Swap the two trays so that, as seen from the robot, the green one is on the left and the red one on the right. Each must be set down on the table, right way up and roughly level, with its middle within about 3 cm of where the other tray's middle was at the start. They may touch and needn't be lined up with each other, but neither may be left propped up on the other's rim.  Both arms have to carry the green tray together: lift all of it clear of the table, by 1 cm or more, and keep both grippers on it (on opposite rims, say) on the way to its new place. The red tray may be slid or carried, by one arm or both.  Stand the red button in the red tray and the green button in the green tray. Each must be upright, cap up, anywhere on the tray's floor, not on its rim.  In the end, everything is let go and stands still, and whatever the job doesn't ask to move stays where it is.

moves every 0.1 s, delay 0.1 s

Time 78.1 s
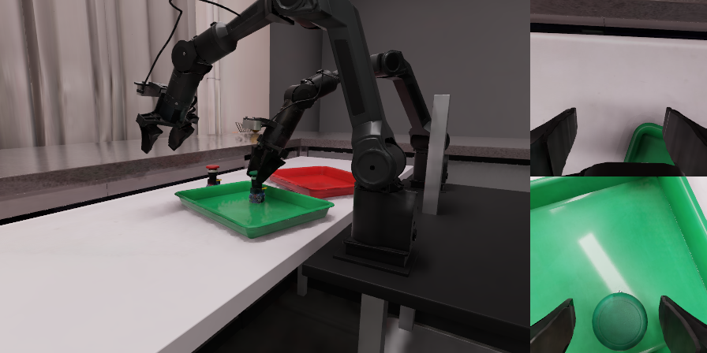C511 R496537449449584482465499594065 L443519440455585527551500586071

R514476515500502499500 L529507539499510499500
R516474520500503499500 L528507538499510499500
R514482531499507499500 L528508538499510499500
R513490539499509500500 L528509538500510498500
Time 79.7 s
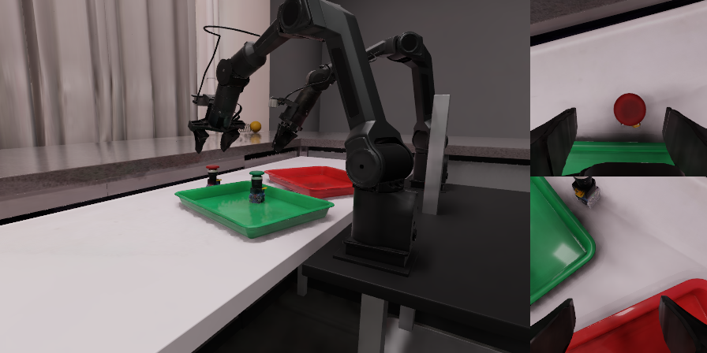C511 R511525493445584500500500600065 L466523473465585539575501566071

R512504544500511499500 L505504503
R512504545500511499500 L505504503
R513504545500511499500 L505503503
R513505543500510499500 L505503503
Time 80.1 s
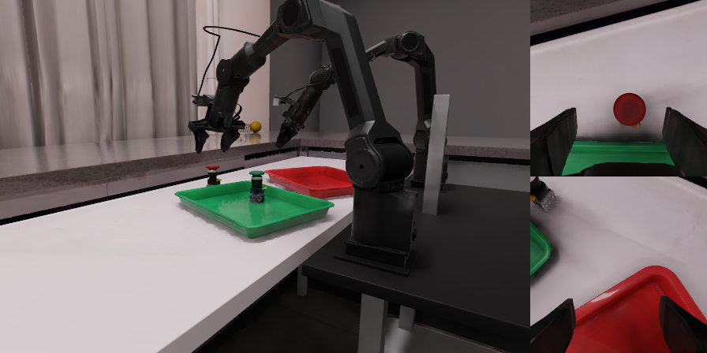C511 R514523507445583507513500599065 L466523473466586539576501565071

R514505543500510499500 L504502502
R514505543500510499500 L503501502
R514506542499510499500 L503501501
R513505542499510499500 L503501501
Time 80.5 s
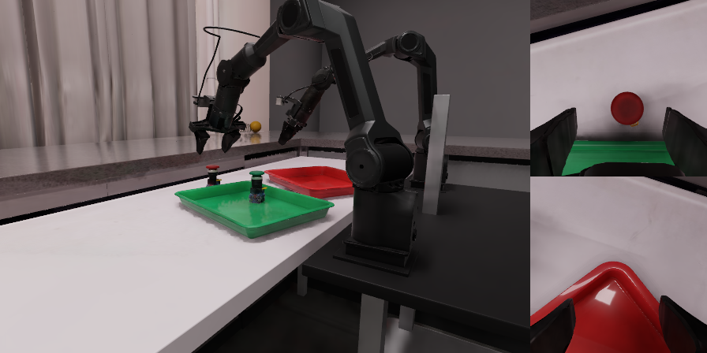C511 R518522522446583514524499597065 L466524473466586538576501565071

R513504543499510498500 L502501501
R512503542499510499500 L502501501
R512503543499510499500 L503501501
R512505543498510499500 L502501501
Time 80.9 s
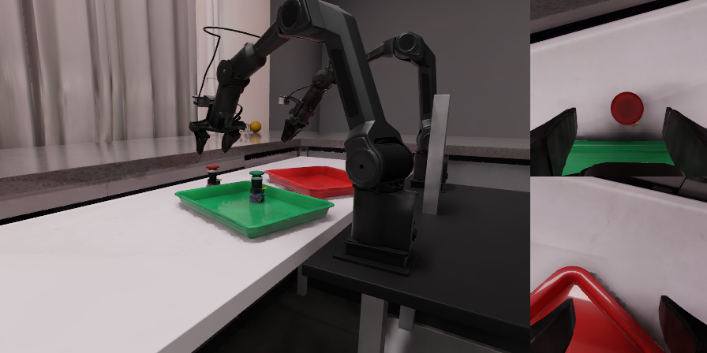C511 R521521536448583521535499594065 L466524473466586538576501565071

R512507541498510498500 L502501501
R511507541498510498500 L503501501
R512507542498511498500 L502501501
R511506541498510499500 L502501501
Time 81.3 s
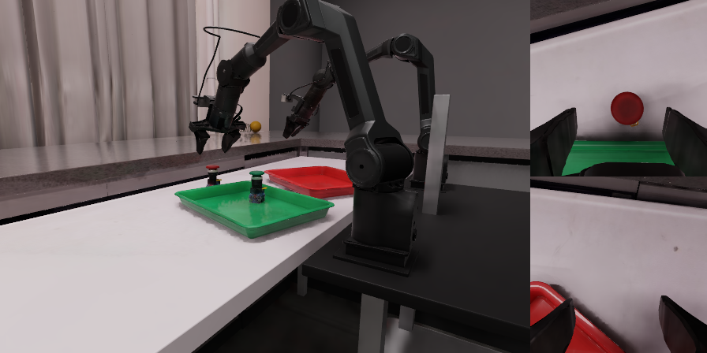C511 R524519549449582527546499589065 L466524473466586538576501565071

R508508527498507499500 L503501501
R507508523498506498500 L503501501
R506508520498505498500 L502501501
R506507522498506499500 L502501501
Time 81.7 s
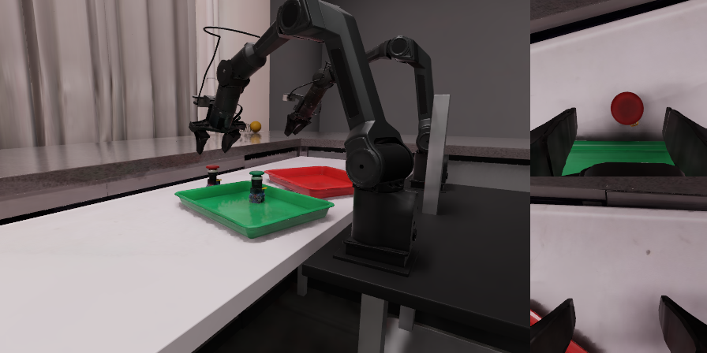C511 R527518559451582531553499585065 L466524473466586538576501565071

R506508520498506499500 L503501501
R505508517498505499500 L503501501
R505509514498504499500 L503501501
R504510509498503499500 L502501501
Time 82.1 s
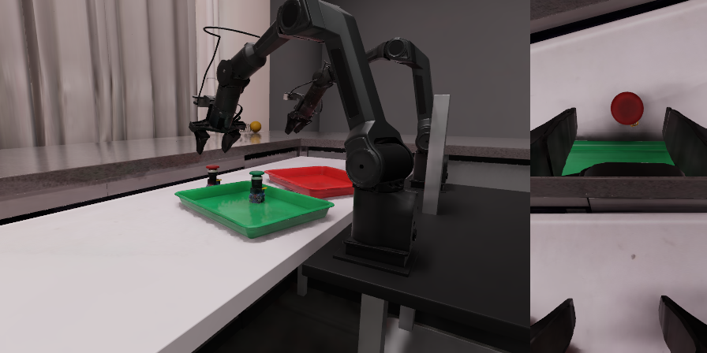C511 R528517565452581534557499582065 L466524473466586538576501565071

R503509508498503499500 L502501501
R502508509498503499500 L502501501
R503507510498503499500 L502501501
R503507511498503499500 L502501501
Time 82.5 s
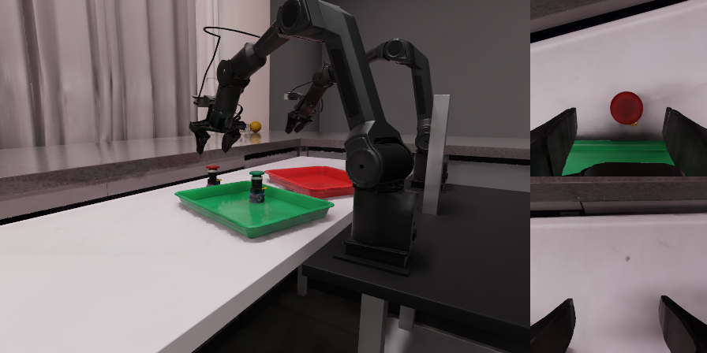C511 R529516567453581535559499581065 L467524473467586538576500565071

R503508509498502499500
R502510506498502498500
R502510503498501498500
R502510502
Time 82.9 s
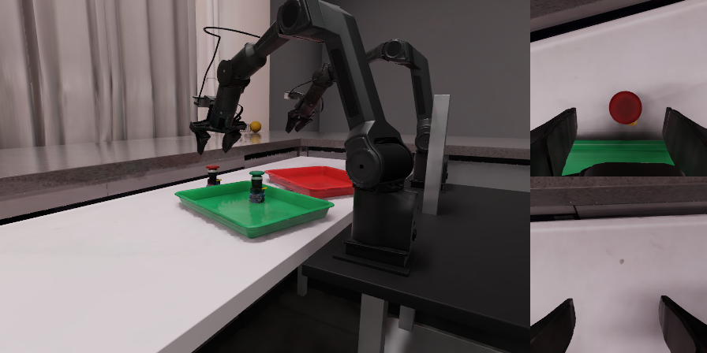C511 R529516569453581535560499580065 L467524474467586538576500565071

R501510502
R501510502
R501510502
R501510502
R501510502
R501509502
R501509502
R501510502
R502510502
R502510502
R502510502 L499512505501499501500
R502510502 L498524509
R501510502 L495529512502499501500
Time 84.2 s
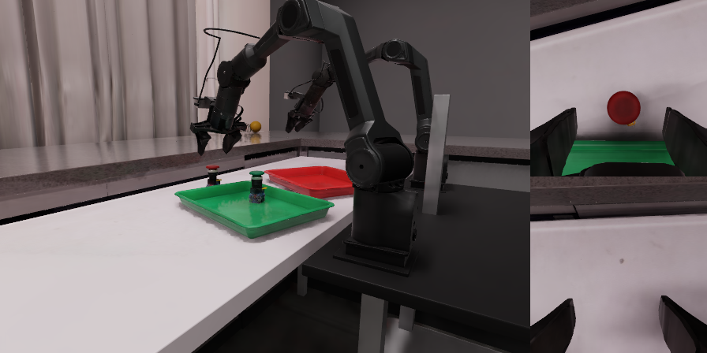C511 R529516569454581535560499580065 L467525475467586539576500565071

R501509501 L492530512502499502500
R501506500 L491523509
R501504500 L492517507
R501503500 L494510505
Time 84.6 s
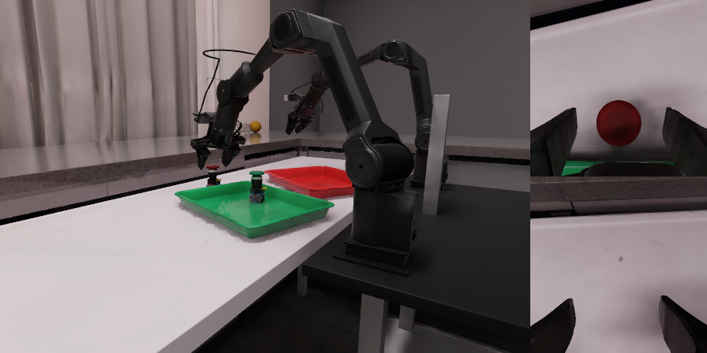C511 R529517570455582535560499580065 L466535478468586539575499566071

R501503500 L494504504
R501503500 L495500504502500502460
R501503500 L495497503502500503460
R501503500 L495496503502500503460
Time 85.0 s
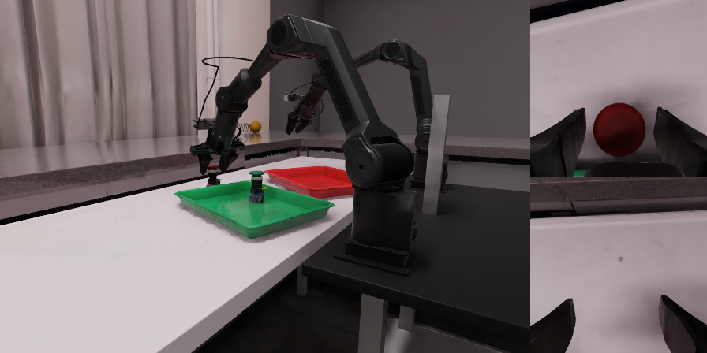C511 R529517570455582535560499580065 L465539478468586539575499566047

R500503500 L495496502502501503462
R500503500 L496496502502500502463
R500503500 L496496502501500502463
R500502500 L497486500
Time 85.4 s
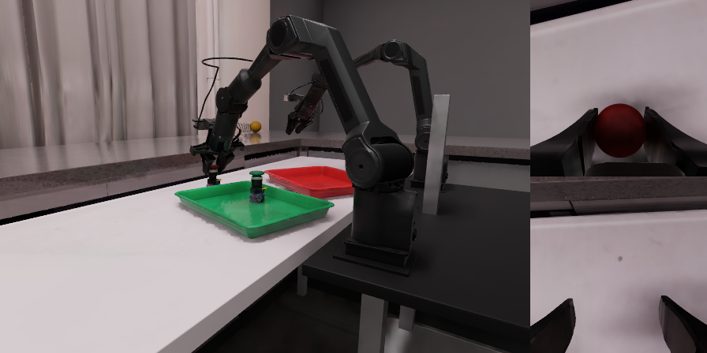C511 R529518570455582535560499580065 L465539479467586539575499566037

L498477499
L498464498
L498451499
L498454499501500502490
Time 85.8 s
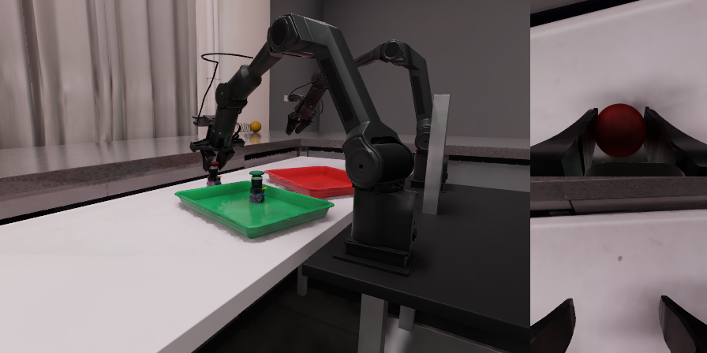C511 R529518570455582535560499580065 L465535479468587538575499566037

L498463499500501501490
L498478498
L498487497
L497491497
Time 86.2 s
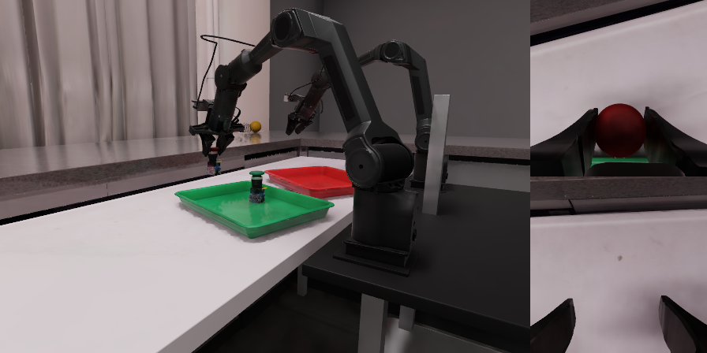C511 R529518570455582535560499580065 L465526479469587538576499565037

L497491498
L497490498
L497490498
L497491498
L497491498
L496490498
L496490498
L497490498
L497490499
L497490499
L502488500502500503490
L508486501503502504490
L522487505503505504490
L533489509503508504490
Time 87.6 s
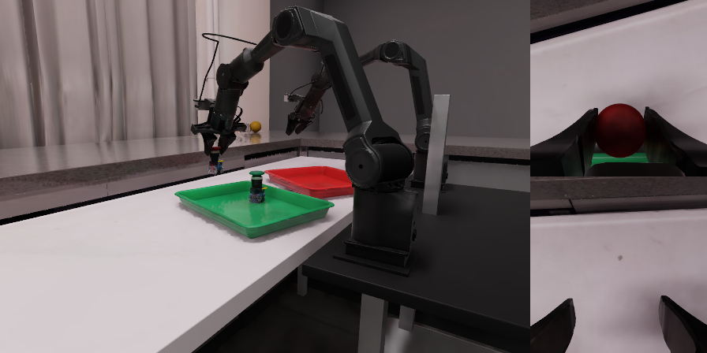C511 R529518570455582534560499580065 L468525479469587538577499564037

L533491510503508503490
L535493510502509503490
L536493510502509503490
L538494511502510502490
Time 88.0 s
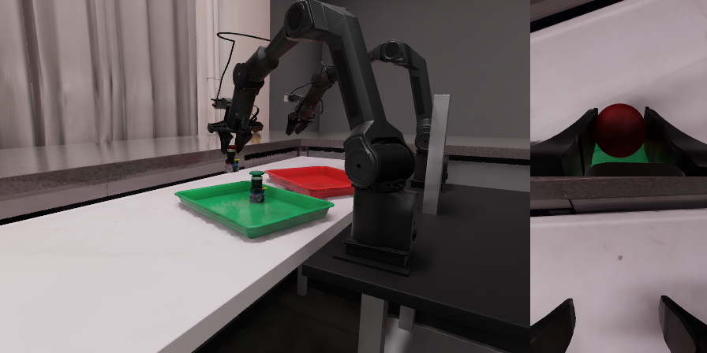C511 R529518570455582534560499580065 L480525482473587542582499557037

L540494512502510502490
L540495512502510502490
L541495512502510502490
L540495511503510502490
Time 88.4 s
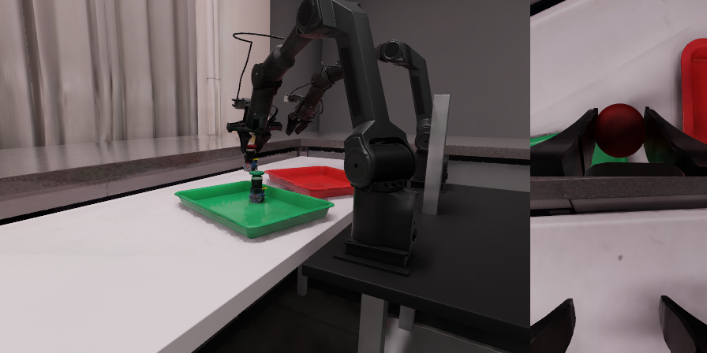C511 R529518570455582534560499580065 L494524486477587544589500546037

L541495511503510502490
L539496511502509502490
L540496512502509502490
L540496512502509501490
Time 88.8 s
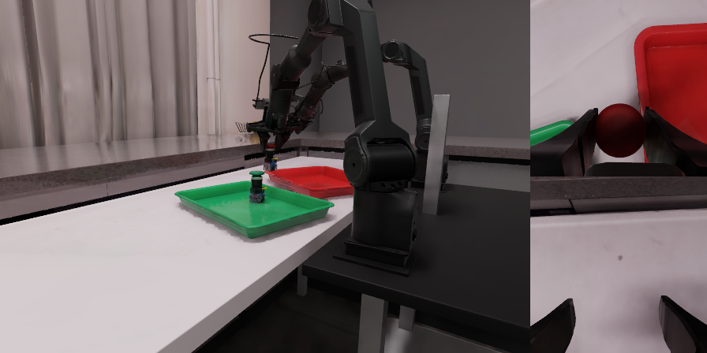C511 R529518570455582534560499580065 L508524490483587547593499536037

L540496511502509501490
L539497512502510502490
L540499513502510502490
L539500515502510502490
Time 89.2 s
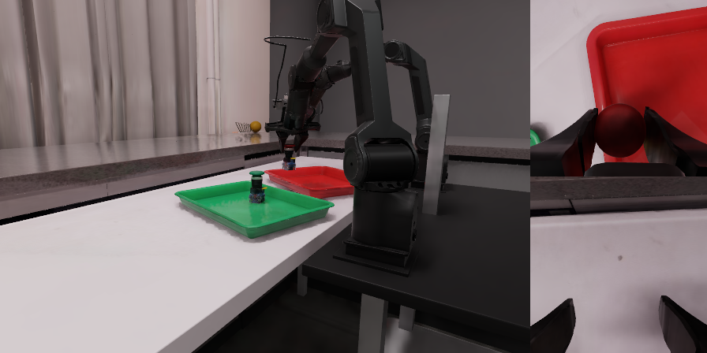C511 R529518570455582534560499580065 L522525493488587549597499525037

L531512512502508501490
L524525509501506501490
L516530505501504501490
L509530502
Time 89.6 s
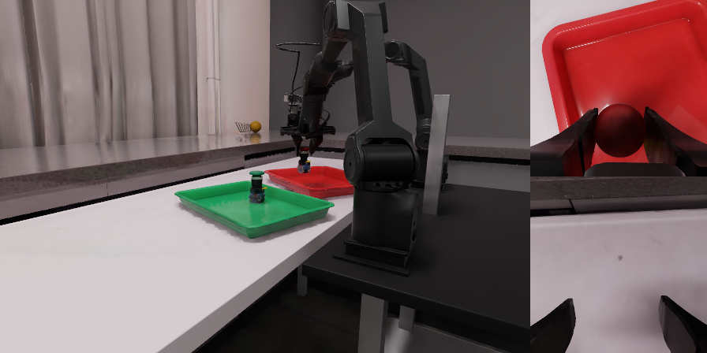C511 R529518570455582534560499580065 L533529497493586550599499516037

L503525501
L499517502
L498513502
L498509501
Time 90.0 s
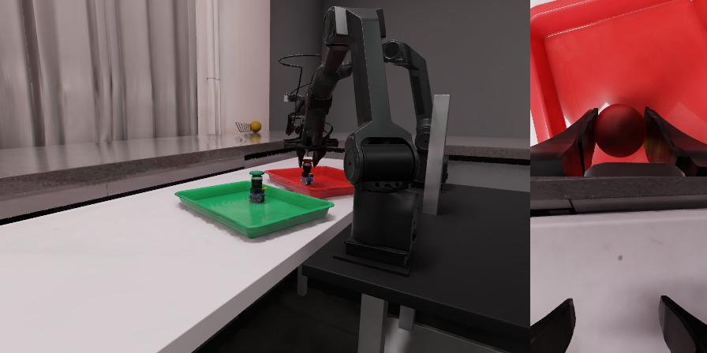C511 R529518570455582534560499580065 L535537497494587549599499514037

L499507501
L499505501
L499506500
L499505499500500501530
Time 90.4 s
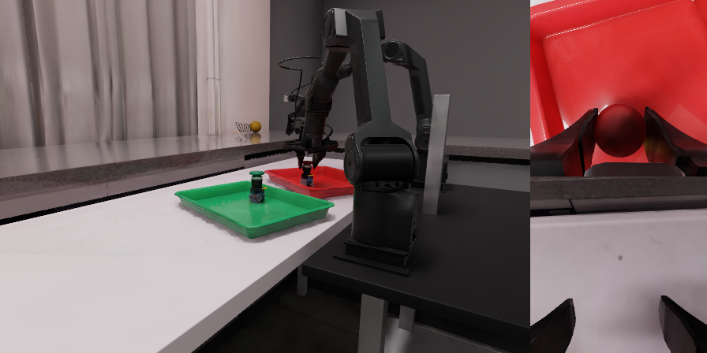C511 R529518570455582534560499580065 L535538497493586550599499514037

L499505499500500501530
L499501497500500501526
L499496496500500501506
L499491494
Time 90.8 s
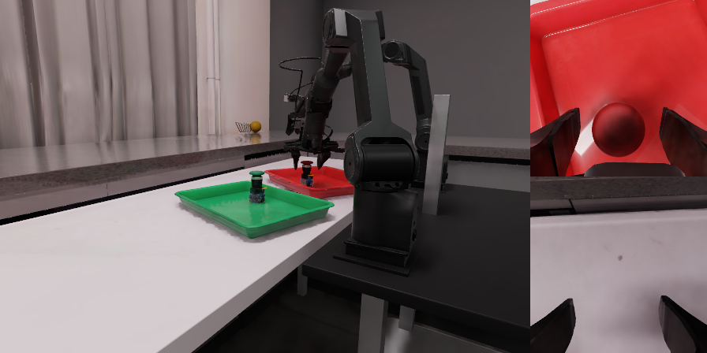C511 R529518570455582534560499580065 L535538497493586550599499514066

L499486492
L500474486
L500464481
L501459475
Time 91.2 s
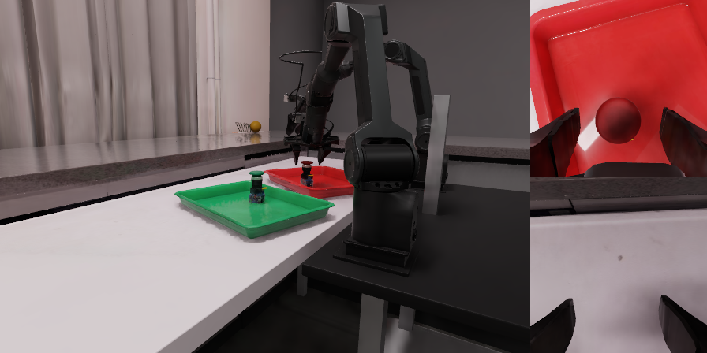C511 R529518570455582534560499580065 L535532495493586551599499514066

L502459471
L501470475
L501480480498500500500
L500492488
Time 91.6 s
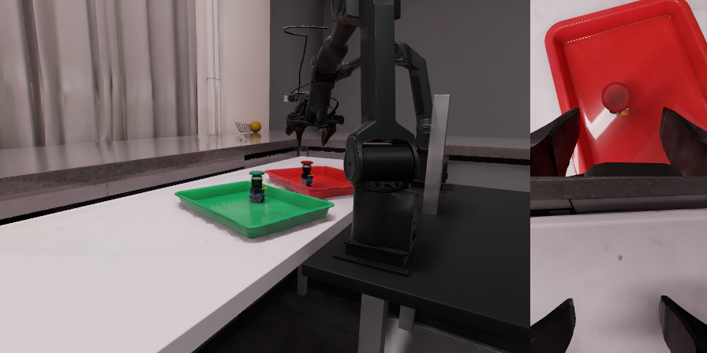C511 R529518570455582534560499580065 L536518489493585552599499514066

L499500492
L498504495
L498505496
L498504497
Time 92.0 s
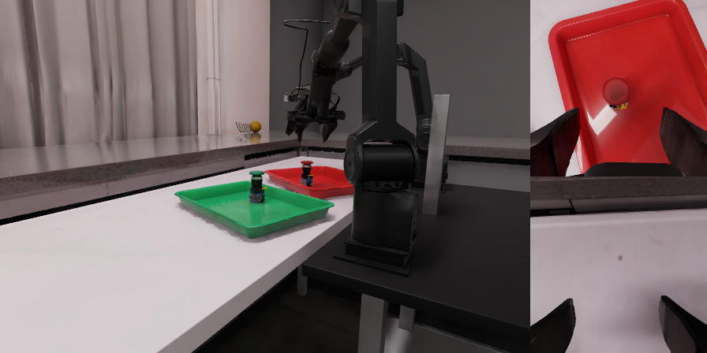C511 R529518570455582534560499580065 L536516487494586551599499514066

L498504497
L498504497
L498504497
L498504497
L498504497
L498503498
L498503498
L498502498
L498502498
L498502498
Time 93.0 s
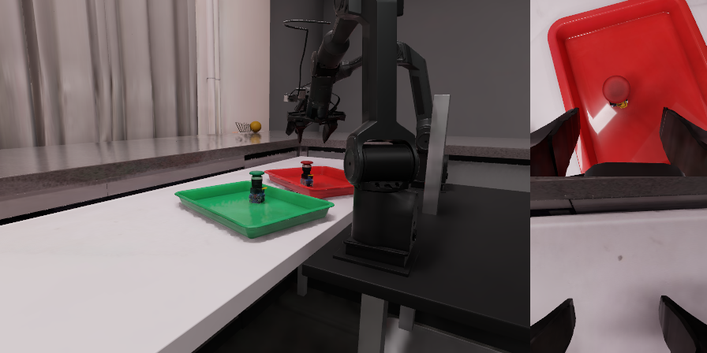C511 R529518570455582534560499580065 L536517486494586551599499514066

L498502499
L498502499
L499501499
hold
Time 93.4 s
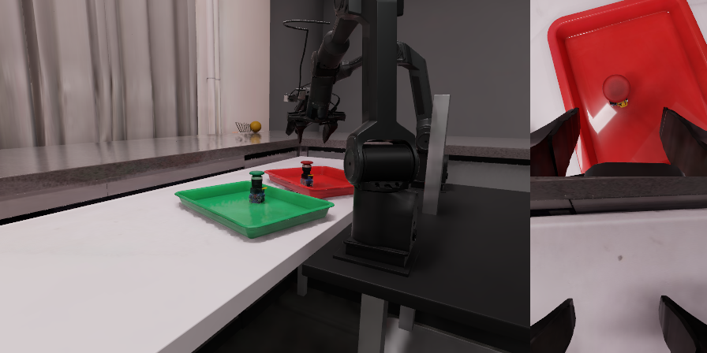C511 R529518570455582534560499580065 L536517486494586550599499514066

L498501500
L498501500
hold
hold
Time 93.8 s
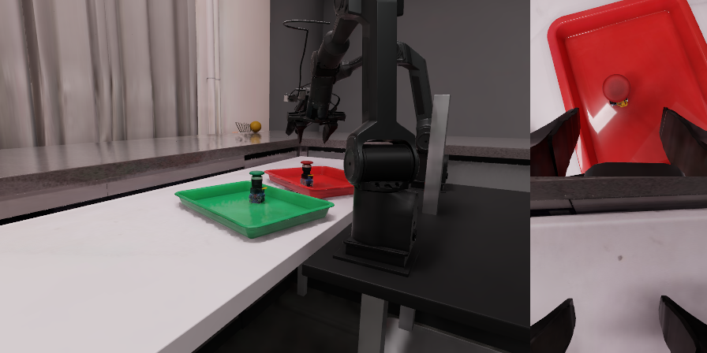C511 R529518570455582534560500580065 L536517486494586550599499514066

hold
hold
hold
hold
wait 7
done
